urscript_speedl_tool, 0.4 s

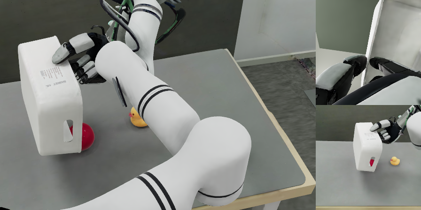R -239 560 694, -92 -1 -38, -6 99 14, 2, tips 19 57 153, 17 83 159, 3 66 88, -17 69 82, -37 70 77. Camera 861, 0 71 70, 100 0 0

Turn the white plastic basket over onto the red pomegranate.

speedl(in_tool([-0.005, 0.073, 0.017, 0.58, 0.38, 0.11]), a=5)
rq_move(255)
set_thumb([0.000, 0.000, 0.000])
set_index([0.000, 0.000, 0.000])
set_middle([0.000, 0.000, 0.000])
set_ring([0.000, 0.000, 0.000])
set_little([0.000, 0.000, 0.000])
